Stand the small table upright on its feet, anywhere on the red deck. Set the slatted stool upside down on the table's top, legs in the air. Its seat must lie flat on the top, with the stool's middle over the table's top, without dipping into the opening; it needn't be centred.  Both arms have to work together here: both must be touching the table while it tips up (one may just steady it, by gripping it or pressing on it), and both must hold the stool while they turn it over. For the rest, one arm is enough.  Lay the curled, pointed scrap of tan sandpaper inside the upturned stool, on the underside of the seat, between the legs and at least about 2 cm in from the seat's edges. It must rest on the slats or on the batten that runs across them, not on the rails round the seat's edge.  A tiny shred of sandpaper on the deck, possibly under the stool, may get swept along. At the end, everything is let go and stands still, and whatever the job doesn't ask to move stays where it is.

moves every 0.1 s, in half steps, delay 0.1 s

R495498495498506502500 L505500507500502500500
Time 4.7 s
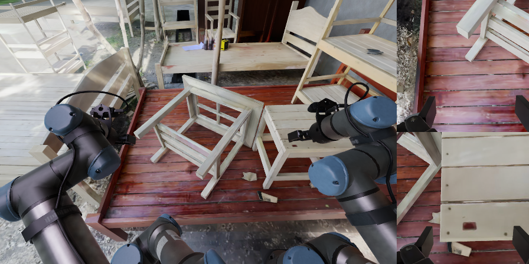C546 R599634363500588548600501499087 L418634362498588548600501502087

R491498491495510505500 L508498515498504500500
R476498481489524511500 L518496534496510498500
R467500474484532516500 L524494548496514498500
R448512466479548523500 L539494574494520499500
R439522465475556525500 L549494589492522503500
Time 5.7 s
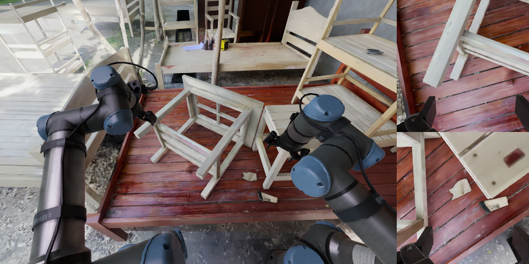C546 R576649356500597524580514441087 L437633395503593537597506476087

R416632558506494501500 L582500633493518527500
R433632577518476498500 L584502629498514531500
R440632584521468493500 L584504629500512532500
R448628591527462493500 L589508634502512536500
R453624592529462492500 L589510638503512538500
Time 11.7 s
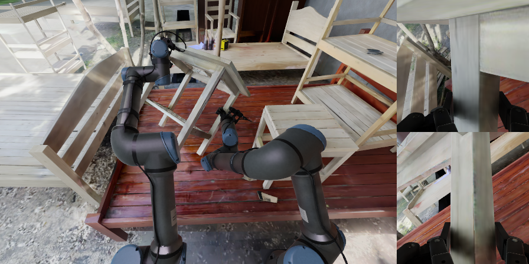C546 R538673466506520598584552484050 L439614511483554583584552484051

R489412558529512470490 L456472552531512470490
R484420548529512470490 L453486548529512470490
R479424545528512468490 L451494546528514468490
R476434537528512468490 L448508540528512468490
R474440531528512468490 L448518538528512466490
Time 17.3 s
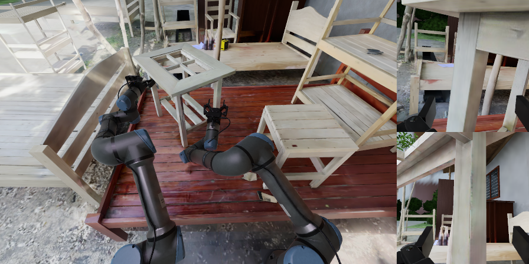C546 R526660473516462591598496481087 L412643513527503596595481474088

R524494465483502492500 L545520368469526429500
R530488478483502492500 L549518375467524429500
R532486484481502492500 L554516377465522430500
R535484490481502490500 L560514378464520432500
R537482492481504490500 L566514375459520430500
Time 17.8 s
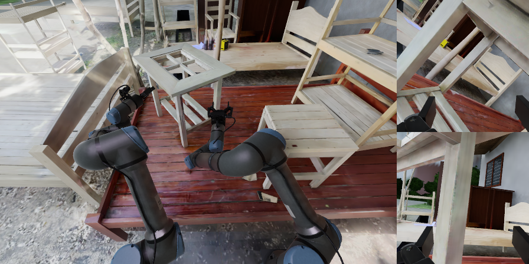C546 R532659466515475596597487481087 L423649484547506588563428471088

R540480495480502488500 L575514368457518431500
R542478499478504488500 L579514366456518433500
R545476505476502487500 L592514362454516435500
R545474509475504489500 L600514361452516437500
R548472516472502487500 L617514363453516443500
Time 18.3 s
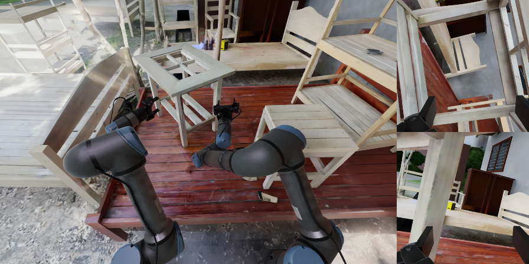C546 R540654466515490598595475483087 L440653454562505578512401497088

R547472523472502487500 L625514366456516449500
R546470531470500487500 L634516375459518457500
R546470535471500489500 L639518381459520463500
R547466539469498490500 L644520390464522470500
R549464540467498492500 L648520394465522476500
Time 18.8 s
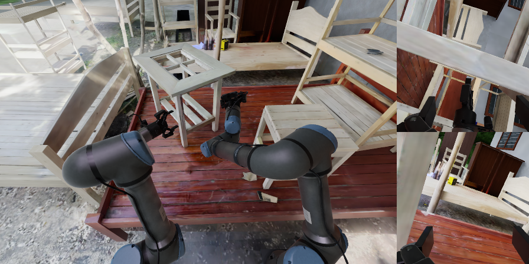C546 R550649472516512598592462490087 L469657426574506567478408532088

R551462540465496494500 L651520397467524480500
R553464538463496496500 L653518401466528482500
R554462534465494496500 L656518405464530482500
R554462530466494498500 L658518405460530483500
R553462526466494502500 L658518407454530483500
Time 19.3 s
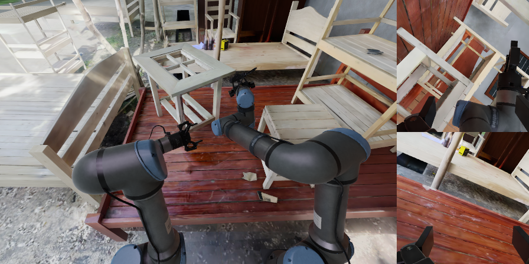C546 R562642480513538592590457505087 L503662403587509548474425561088

R553462524466494504500 L656516407450530484500
R551458518469494508500 L656514407446530486500
R548458516471494510500 L656512407444528489500
R546460513469496514500 L656514407442526491500
R546460511470498518500 L656512407441526493500
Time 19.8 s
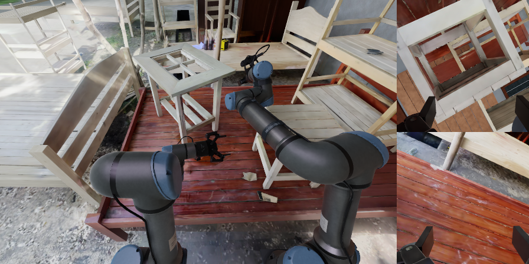C546 R573633485506561579591465520087 L539666382597513522485459590088

R543458505472500521500 L651512413445522495500
R541458503473502523500 L646510420449520496500
R534462500477504523500 L622512441466512498500
R532468498481506522500 L605510455476508499500
R522478497488504516500 L572508477490504501500
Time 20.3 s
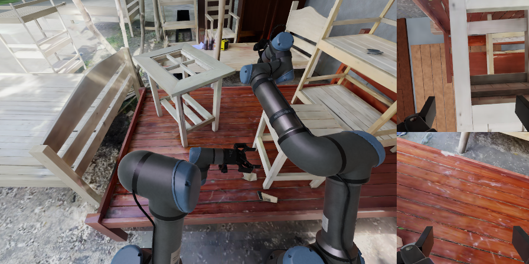C546 R582624486495576565596485525087 L570669365599514502498496600088

R518482498491504511500 L553504488494502501500
R508492499495502505500 L524502497
R506496499 L512502497
hold
hold
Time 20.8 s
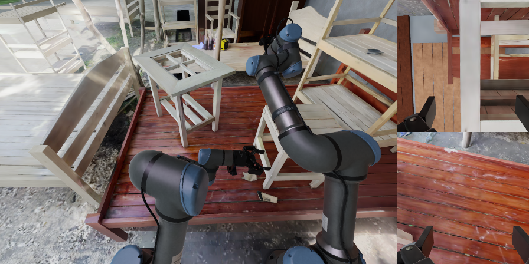C546 R584621485491579561597493523087 L579670363599514500500500600088

hold
L512502499500500500475
L524502497500500500475
L552506498500500500476
L568508498500500500492
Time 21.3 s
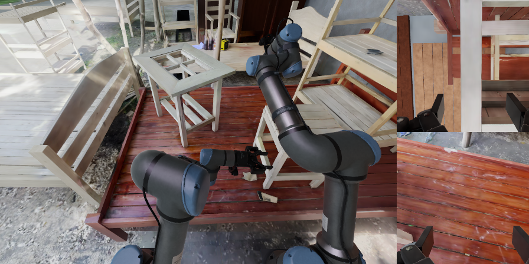C546 R584621485491579561597493523087 L582670363599514500499500600067

L572510499
L563508501
L542506501
L530504500
L512502501500500498479
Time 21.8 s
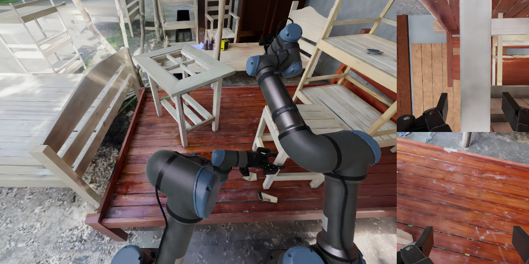C546 R584621485491579561597493523087 L595672363599514500500500600063

L506500499500500498479
L500498500500500500460
L500496500500500500460
L500496500500500500460
L500496500502500500470
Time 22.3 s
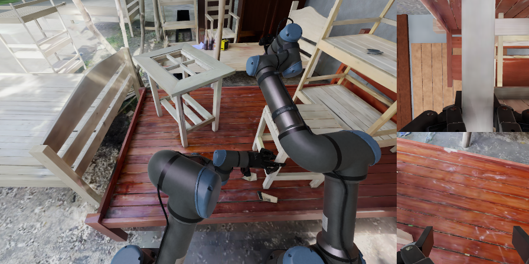C546 R584621485491579561597493523087 L596672363599514500500501600030

L500496500502500500470
L500496500502500500470
L500496500
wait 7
R500502500 L502494502
R500502498 L504492503498500500490
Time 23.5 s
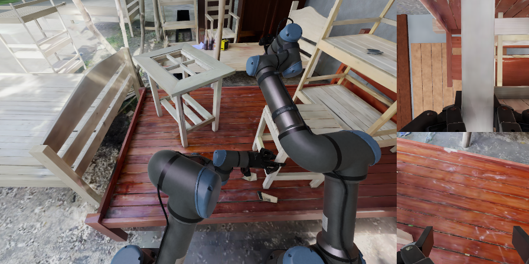C546 R584621485491579561597493523087 L596672363599514501499500600030

R502506496498500502500 L509484507496500502490
R503506492497502504500 L511476511493500507490
R508510481491502511500 L519456524489500511490
R509516473486504514500 L524438533486502514490
R519530453475508523500 L509422543484508516490
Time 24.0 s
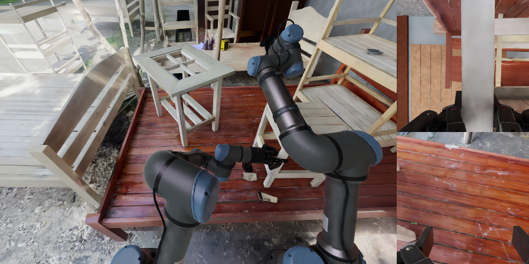C546 R585623484489581558597498522087 L599666366598519500499505600030

R523538439467512530500 L491416545482514518490
R529550426460516535500 L433442528488522514490
R529548422458518535500 L390470509493526507490
R526544430461518531500 L373496495498524500490
R521536441467516526500 L391496495500520500490
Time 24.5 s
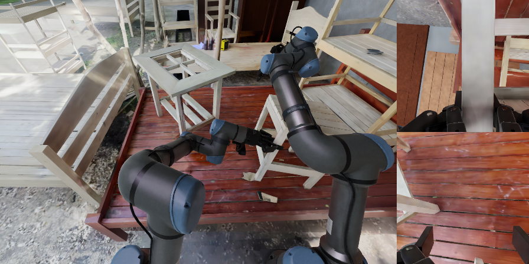C546 R591633469473590536596525508087 L588654372595528484512515598030

R517532454474514519500 L413500496500516500490
R515530458476512517500 L421500497500514500490
R513526460478512515500 L429500498500512498490
R511520460478512515500 L432496500500512498490
R511524460476512515500 L432496500500512498490
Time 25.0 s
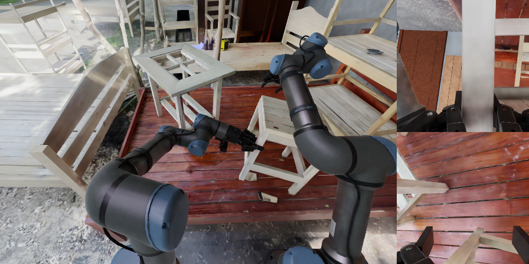C546 R595639459463590520591540491087 L568654371592528473524515596030

R511526460474512515500 L428496503500512500490
R515532454470512516500 L416500502500512500490
R514532448468512516500 L408498503500514500490
R515542428460510519500 L386500506498516500490
R514548416452508520500 L372500507498518500490
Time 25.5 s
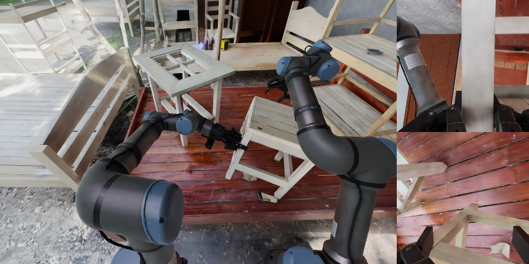C546 R598646448453588504584546473087 L550653371589528463534514593030

R508560400442504519500 L356502511498518500490
R502562397438498520500 L356502511500520498490
R491558390431494516500 L361502513500518500490
R487554391425492515500 L369502514498516500490
R482544401427490509500 L389502511498512500490
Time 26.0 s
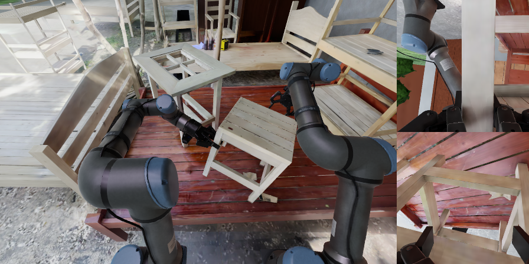C546 R598659425441573464578539451087 L519653373582528450548514587030

R479540412430490506500 L401502512498512498490
R482528432444490505500 L427502509498508500490
R485522443452490504500 L438502507498506500490
R490510467470492502500 L462502505
R491508477478494501500 L472500503
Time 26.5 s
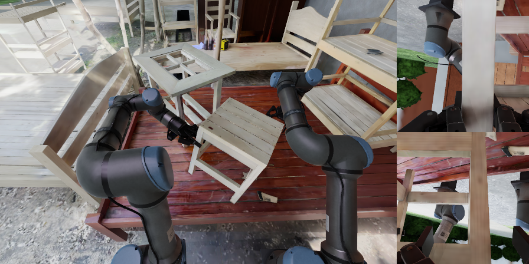C546 R595666408442545432581517443087 L500653376578528444554514583030

R495502491492498501500 L488500501
R497502494 L494500501
hold
hold
hold
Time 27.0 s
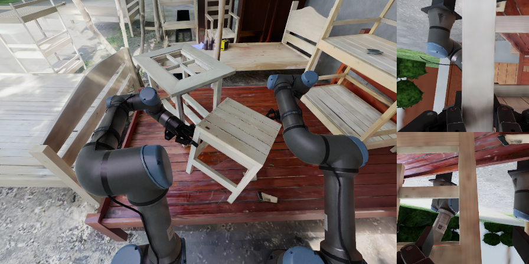C546 R594667406443540428581514444087 L498653376578528444554514583030

R491504491500500500476
R486510484502500500476
R472522465502500500477
R462528454504500500492
R458530451
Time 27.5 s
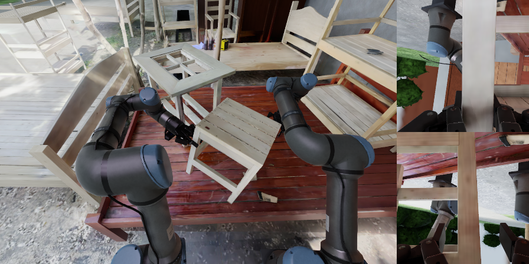C546 R591669402443541428581515444063 L497653376578528444554514583030

R463524458504500500500
R475516473
R484510482
R493504493
R496502497
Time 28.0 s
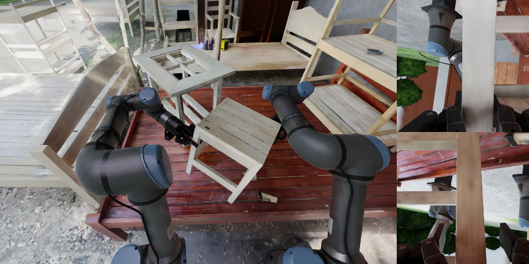C546 R585674394443542429581515444063 L497653376578528444554514583030

hold
hold
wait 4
R498500500500500500476
R498500502500500500476
R498498502500500500466
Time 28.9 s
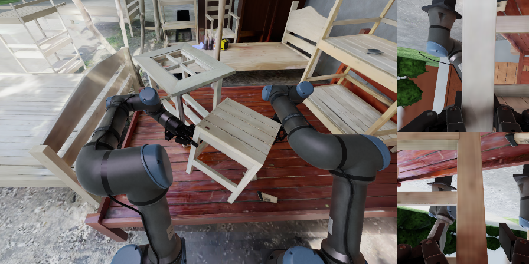C546 R585674394443542429581515444054 L497653376578528444554514583030

R500496502500500500481
R500496500500500500461 L500496500
R500496500500500500470 L500494500
R500492500500500500470 L500490500
R502488500500500500470 L500490500
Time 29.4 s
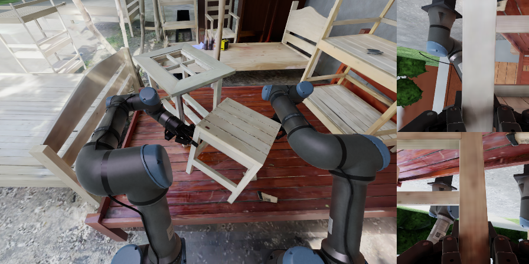C546 R584673394443542429581515444030 L498653376578528444554515583030

R504474498502500500490 L502478498502502500490
R505464495 L503468496
R513436490510500501490 L510444487510504501490
R520418485516502500490 L518428480516504500490
R531386476528504501490 L528406468528504499490
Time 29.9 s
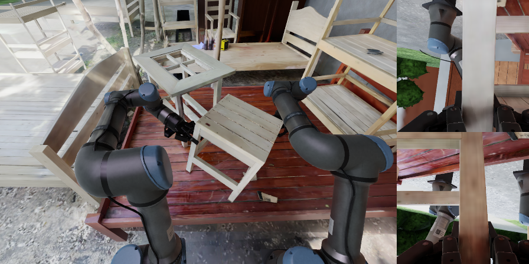C546 R586666393443544431581517444030 L498646375577529444555512582030

R539370469534506500490 L536394461534504498490
R544356466542506499490 L541386457544506499490
R544354466546506498490 L539388459546506500490
R541352471550506500490 L538390465550506500490
R539352473552506500490 L534392468552506500490
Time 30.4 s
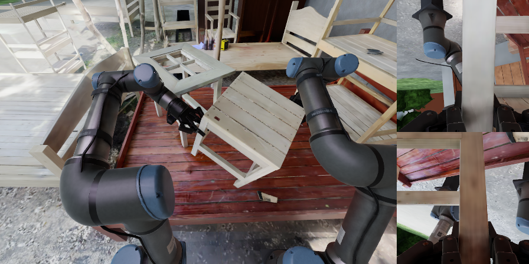C546 R594636387441563449579533449030 L506623367575544452559488580030

R532352482556506499490 L530394478556506499490
R529350486558506499490 L524394485560506499490
R518352498561506501490 L516396498560506499490
R512352503561504501490 L509398505562506499490
R502360514560504499490 L500404518560504499490
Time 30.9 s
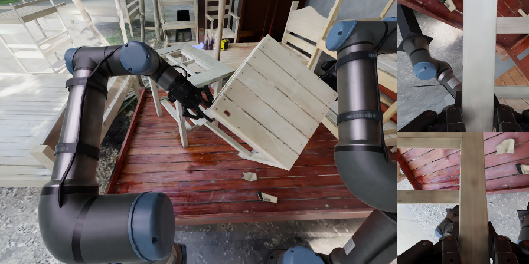C546 R601603384440578483577552464030 L512599364574561472562455564030

R496362521560504499490 L495406527562504499490
R490368533560502499490 L489410544560502499490
R485368540561502501490 L484412552562502499490
R477374557562500499490 L476414567560500499490
R469376564563500501490 L471416578562500499490
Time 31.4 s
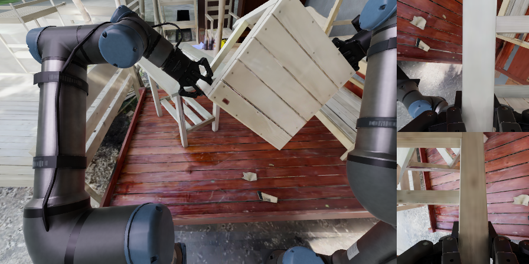C546 R599573390440577522577563491030 L510579373574567502562430535030

R462384585560498499490 L463418597561498501490
R459390596559498501490 L461422611561498501490
R453404612557496501490 L454428624559496501490
R452416621555496503490 L453434631555496502490
R447432629551494504490 L446444637553496504490
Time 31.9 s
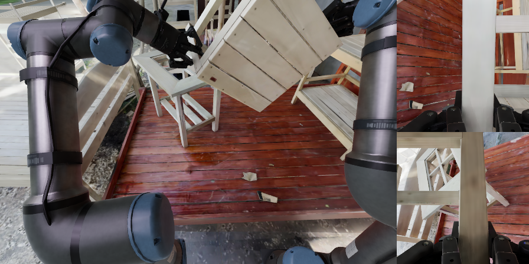C546 R590549411440559554577560521030 L501562397574559533562422501030

R445440631549496504490 L444450640549496504490
R441456630547496504490 L440462640549496504490
R439462628547496504490 L438466638547496504490
R435478627545496505490 L432478639547496506490
R430486625545496507490 L428482636547496506490
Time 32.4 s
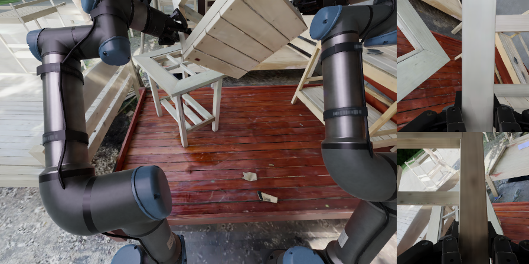C546 R577537440436533569574550545030 L488553428571544555565428474030

R424500618547498508490 L421492632549496508490
R421510614549498508490 L417500629549496508490
R412530607551498508490 L408514624552498510490
R409542602552498510490 L403522616552498510490
R402562586554498512490 L395536601556498511490
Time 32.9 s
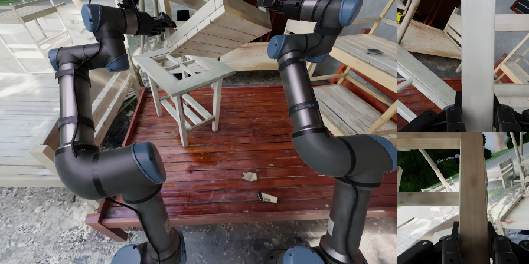C546 R559539467433501574570533563030 L469554458567524570570447452030

R400576576554498514490 L394546591556498511490
R400594554554498514490 L393560567554500514490
R400606542550500514490 L396568553552500514490
R412608521544500513490 L409572529544500515490
R423608513538502512490 L420574522540500511490
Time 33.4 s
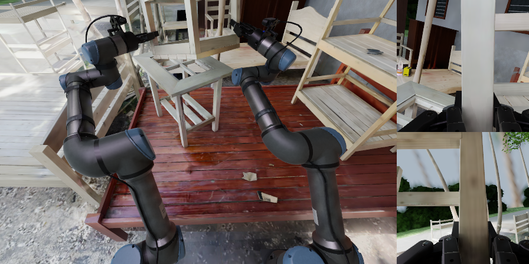C546 R536559480434464566567512573030 L445566476565500576574478436030

R444594505527500509490 L443566509527500509490
R458582503521502506490 L456560505523500505490
R476562501513500505490 L476546499513500505490
R482554500510502503490 L482542500511500505490
R490538499 L490530499504500503490
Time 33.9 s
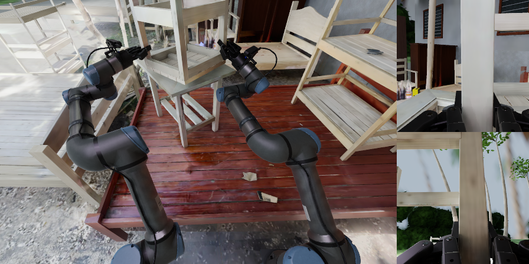C546 R525577481437449558567502574030 L434581478566489575574495433030

R494532501 L494526499
R498522500 L498518498
R498516500 L498512498
R498510500 L500504498
R500504500 L500504498
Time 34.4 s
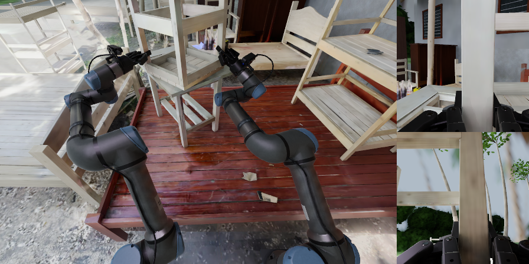C546 R524583481437448558567501574030 L433586478566489574574496433030

hold
hold
hold
hold
R500502500500500500514 L500500500502500500514
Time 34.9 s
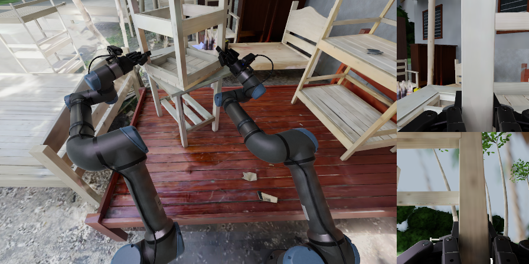C546 R524584481437447558567501574030 L433586478566489574575497433030

R500502500500500500506 L500500500502500500506
R500502500500500500540 L500500500502500500540
R500500502500500500540 L500500500500500500540
R502502500500500500540 L498500498500500500540
R506506497500500500536 L493500495500500500537
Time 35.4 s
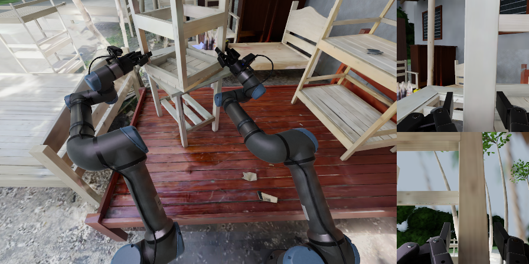C546 R524584481437447557567501574057 L433586478566488574574497433057

R513516492500500500524 L484500484500498500524
R522516485500500500512 L477500475502498500510
R541532471498504498500 L461498456
R555546457496508498500 L449500444
R571568439487520492500 L442500436
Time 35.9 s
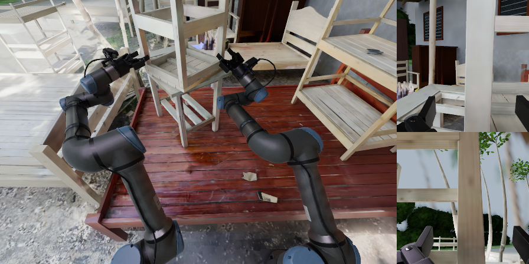C546 R529589477438448559568501573087 L427587472566488575575497434088

R576580428482530488500 L444498438500498500500
R569596423475546475500 L454492455500496500500
R560602426474554465500 L466488466
R541610439472558451500 L480488480500496500500
R534604450473554445500 L484488484
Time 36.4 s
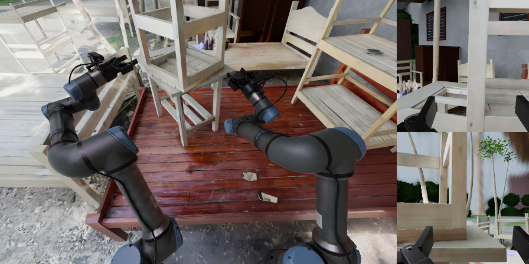C546 R544610462453470583587497549087 L417586462564488576576496435088

R522604461473548439500 L489490489502496500500
R516602464468542437500 L489488491
R512602464466534434500 L493490493
R510602463462528432500 L493490495502498500500
R507604459458520433500 L495492495
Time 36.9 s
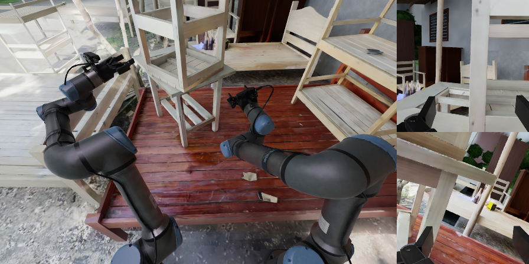C546 R549633453479509597589461523087 L414585460563487577577496436088

R505608455454518435500 L496490497502496500500
R506608447450514436500 L496492498
R505606443448512438500 L496490498
R507604437444506440500 L496492500502498500500
R504604433444504440500 L494494501
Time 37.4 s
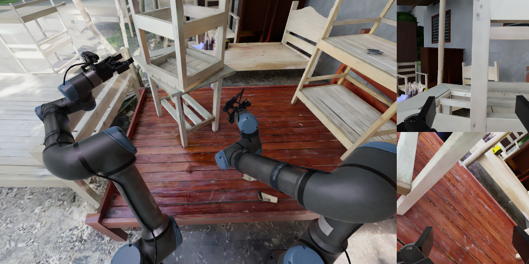C546 R550658441506549587564431535087 L413583460562487578578497438088

R505602425442502440500 L494494503504496500500
R505598421443500442500 L496494502
R508598412439498445500 L495496505
R509596408437496447500 L497496504
R512598400436498449500 L497496504502498500500
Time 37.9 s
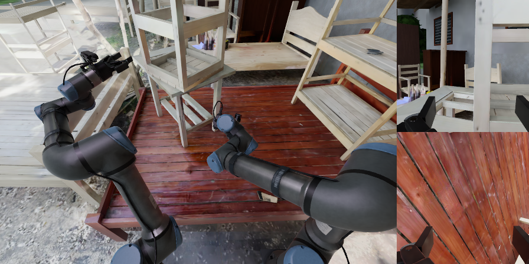C546 R552681423536574557531433567087 L412582460560485578579497439088

R515596393434498452500 L496496502
R518596385432500456500 L496496502502496500500
R520594381428502456500 L496496502
R526592380431506462500 L496496502502496498500
R528590382433508466500 L498492502
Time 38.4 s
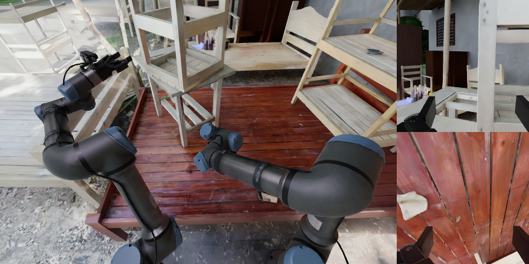C546 R556702398564575516512470595087 L411582461559484579580498440088

R537580405451508478500 L496494502504496500500
R542570427464508484500 L498494502
R540550461483506492500 L498498502
R534536478489504495500
R517516494
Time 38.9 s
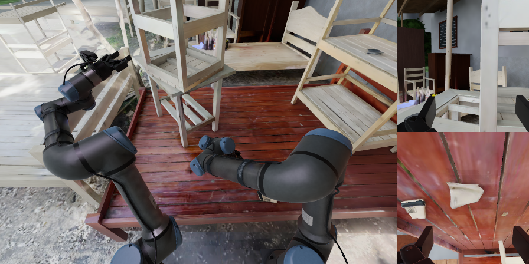C546 R564718381575566490515499599087 L411581461557483580581498442088

R510508497
hold
hold
R506510497
R512518497
R522538495
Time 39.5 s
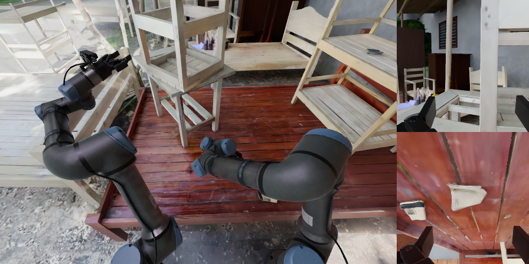C546 R566720380575565489515500599087 L411581461557483580581498442088

R530550496500502500500
R534562494
R536560494500504500500
R530554494
R528544497
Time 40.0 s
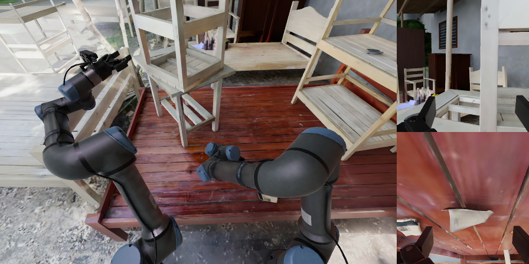C546 R572732379574566488517499599087 L411581461557483580581498442088

R518530498
R514520496
R506510497500502500488
R504504500500502500488
R502500500500502500460
